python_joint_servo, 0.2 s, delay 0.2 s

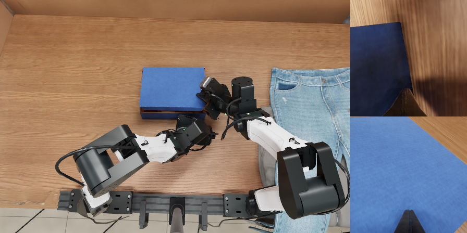R joints 15 90 38 12 -34 -27, 348 -65 117, 48 70 -53, 83 -55 4, 0. L joints -55 109 45 9 -28 56, 288 -32 21, 68 -15 -72, -70 16 -70, 0. Camera -8 6 910, 33 1 -94, 3 -100 0
right.servo_j([0.266, 1.563, 0.666, 0.208, -0.590, -0.471])
right.gripper.move(0.000)
left.servo_j([-0.962, 1.904, 0.785, 0.159, -0.496, 0.982])
left.gripper.move(0.000)

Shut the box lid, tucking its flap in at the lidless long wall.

right.servo_j([0.267, 1.654, 0.646, 0.233, -0.576, -0.476])
left.servo_j([-0.962, 1.906, 0.783, 0.157, -0.488, 0.985])
